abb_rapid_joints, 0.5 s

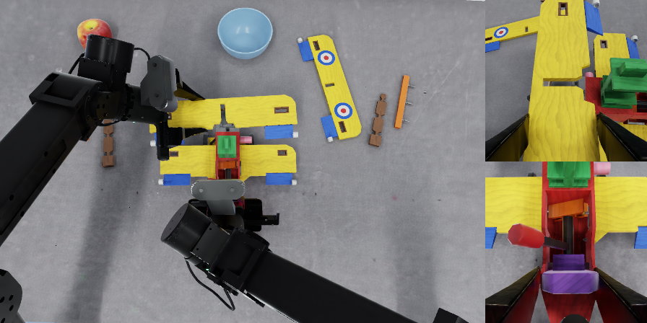R joints 60 110 73 -28 35 50, 308 20 75, 65 1 -76, 1 -100 0, 44. L joints -14 116 96 -39 42 65, 445 71 147, 19 -75 -64, -98 -8 -19, 54. Camera 145 -8 766, 32 0 -95, 1 -100 0
T_ROB_R: MoveAbsJ [59.6,109.7,73.5,-28.3,34.8,49.8], vmax, fine, tool0;
T_ROB_R: g_MoveTo 43.9;
T_ROB_L: MoveAbsJ [-14.3,116.2,95.8,-39.2,41.9,64.6], vmax, fine, tool0;
T_ROB_L: g_MoveTo 54.2;

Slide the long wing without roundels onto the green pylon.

T_ROB_R: g_MoveTo 32.4;
T_ROB_L: MoveAbsJ [-14.7,118.1,94.5,-38.1,43.9,67.6], vmax, fine, tool0;
T_ROB_L: g_MoveTo 42.7;
